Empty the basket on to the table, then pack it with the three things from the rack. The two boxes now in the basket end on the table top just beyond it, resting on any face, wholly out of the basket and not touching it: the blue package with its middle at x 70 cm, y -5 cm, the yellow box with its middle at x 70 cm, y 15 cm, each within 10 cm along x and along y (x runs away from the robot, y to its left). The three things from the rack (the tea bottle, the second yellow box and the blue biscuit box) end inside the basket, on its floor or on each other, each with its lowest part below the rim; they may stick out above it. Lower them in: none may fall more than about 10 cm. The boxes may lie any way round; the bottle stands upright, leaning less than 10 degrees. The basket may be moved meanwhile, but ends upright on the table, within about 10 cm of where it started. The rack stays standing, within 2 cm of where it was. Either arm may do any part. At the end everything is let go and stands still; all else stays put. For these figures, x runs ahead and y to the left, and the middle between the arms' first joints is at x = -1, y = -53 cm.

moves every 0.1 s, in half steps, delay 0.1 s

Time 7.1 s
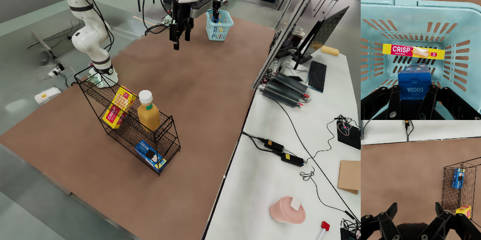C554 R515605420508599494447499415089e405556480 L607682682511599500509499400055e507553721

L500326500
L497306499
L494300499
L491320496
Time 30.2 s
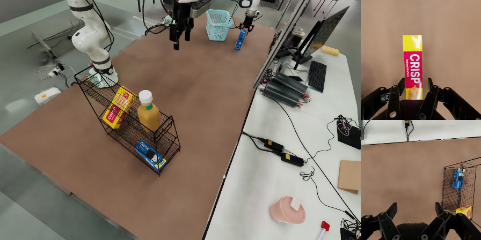C554 R515605420508599494447499415089e405556480 L689707672505600497588494453059e581589702

L491444501
L485410502
L477364505
L470330509
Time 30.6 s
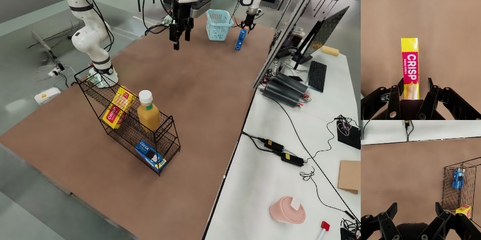C554 R515605420508599494447499415089e405556480 L690700671507600497588493453059e579587703

L461312513
L452310518
L434328529500504504500
L419348541500512504500
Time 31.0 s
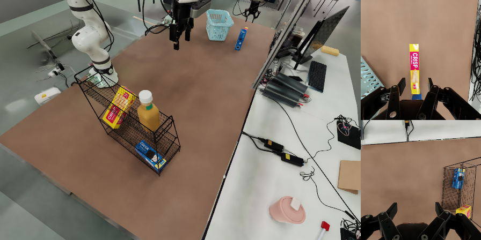C554 R515605420508599494447499415089e405556480 L689669673507600497588492453059e570576705

R492504498497500502481 L394398564500526504500
R485510498494502506481 L369440581500538507500
R461522494485504514483 L349478598500546507500
R439536493476508522494 L336500604498550508500
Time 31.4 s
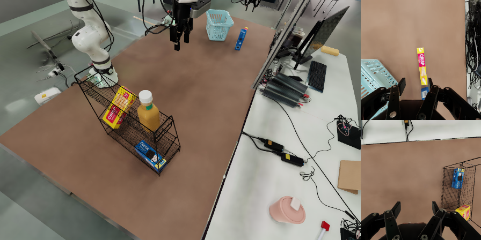C554 R514606420507599493447498415073e404556480 L681655680508600498581493442059e560567709

R411550494465512531500 L332508602496552505500
R392558496459514537500 L334508596492554503500
R379562498457516541500 L334508593491554501500
R370564498455516542500 L336508592493554500500
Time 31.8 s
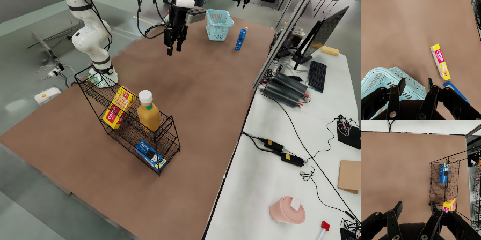C554 R502614416488596474445472421070e401555483 L661655698503600497560496420059e543558715

R366564496454516543500 L338506591492554498500
R365564494451516542500 L340506587492554498500
R365566492451514542500 L341506585491554496500
R366566489451514542500 L344508582491556496500
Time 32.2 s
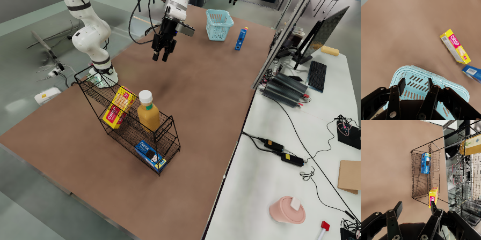C554 R487623415468585458449447433070e398554486 L644655712501600496539496408059e528554719

R367574474458512535500 L353512577491552496500
R369580459464510529500 L358518571493550497500
R384578445476508517500 L382544552496540498500
R397576437484504508500 L403568534498530497500
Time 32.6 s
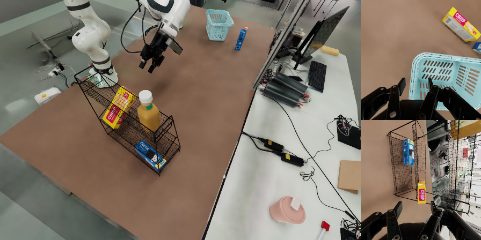C554 R467636409449565444459424450070e396554487 L625656726500600492512492401059e512553723

R426558445491500501500 L435574512499520498500
R448542457493500497500 L456570501499512498500
R469520477495498496500 L470546497500506500500
R485506491497498495500 L479528497
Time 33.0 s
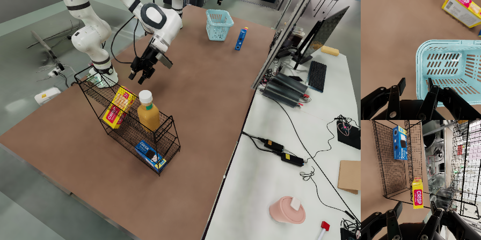C554 R459644402446563443460422452070e395554486 L619664728500600491504491400059e508553724

R493500497497496495500 L483516499
R496498498497498495500 L486512500
R495498496497498495500 L486510500
R495500496 L486510500
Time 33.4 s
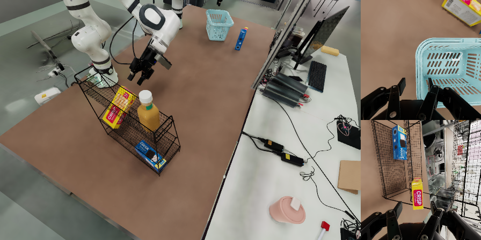C554 R458644402447563443459422452070e395554486 L619665728500600491504491400059e508553724

R495500496 L486510500
R495500496 L486512500
R493500497 L486512500
R493500497 L486510500
R493500497 L488508500
R495500496 L488506500
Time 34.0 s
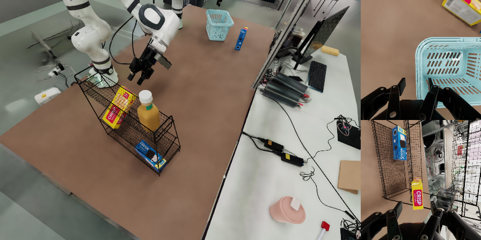C554 R458644402447563443459422452070e394554487 L618666728500600491503491400059e508553724

R495500496 L488506500
R496500498 L488506500
L488506500
L488506500
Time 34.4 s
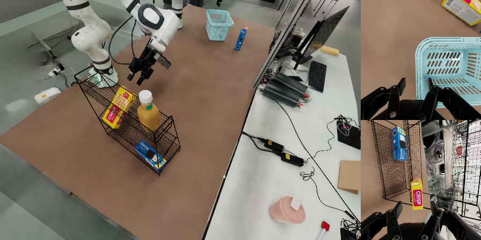C554 R458644402448563442459422452070e394554487 L618666728500600491503491400059e508553724

L490504499
L491502501
L494498501
L496496500
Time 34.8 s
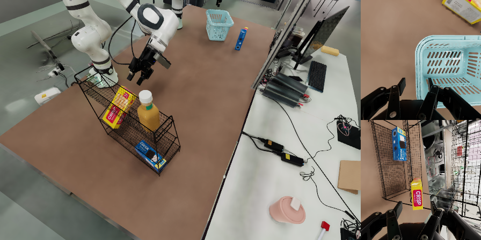C554 R457644402448563442458422453070e393554487 L617667728500600491503491400059e508553724

L496496500
L496496500
L496496500
L498496501
L498496501
R495508491 L497512499
R489516486 L498526497
R473536467 L499562494500498500500
